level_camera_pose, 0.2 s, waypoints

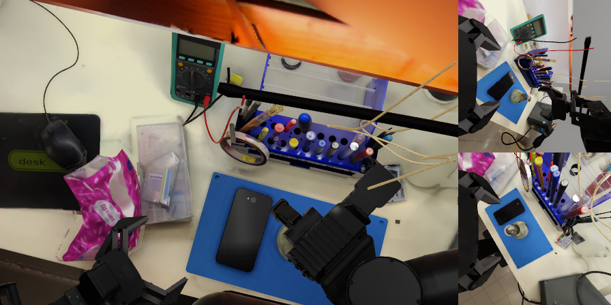R 122 898 0, 0 100 0, 70 -1 -72, 107. L -91 905 -7, 76 41 51, 56 -1 -83, 104. Camera 1051, 0 99 15, 100 0 0
R531725250500600500570499428107 L477726248576541551556499417104

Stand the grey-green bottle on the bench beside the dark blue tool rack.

R531724250500600500570500428106 L477726249576541551556500417104
